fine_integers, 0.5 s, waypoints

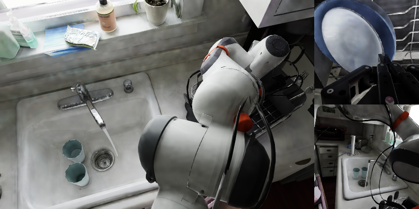R 353 -556 176, 28 -18 -94, 20 97 -12, 3. Camera 53 27 993, 41 -27 -87, -55 -83 0
35298,-55605,17612,2608,28247,-2223,312

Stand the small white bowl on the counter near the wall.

34528,-51254,22675,2016,27384,-6097,0
